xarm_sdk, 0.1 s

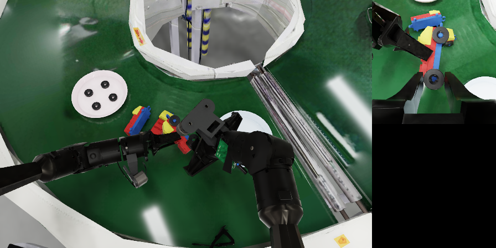R 391 -65 181, 28 56 -78, 90 -43 2, 27. L 403 -18 130, 52 -84 -15, -8 -22 97, 31. Camera 168 -115 748, 41 13 -90, 27 -96 -1
right.set_servo_cartesian([391.1, -65.0, 181.1, 178.8, -38.6, 65.0])
right.set_gripper_position(266)
left.set_servo_cartesian([402.5, -18.3, 130.4, 98.7, -10.6, 29.9])
left.set_gripper_position(308)

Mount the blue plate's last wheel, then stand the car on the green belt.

right.set_servo_cartesian([392.6, -64.0, 176.2, 180.7, -38.4, 63.8])
right.set_gripper_position(0)
left.set_servo_cartesian([402.5, -18.3, 130.1, 98.7, -10.6, 29.9])
left.set_gripper_position(0)
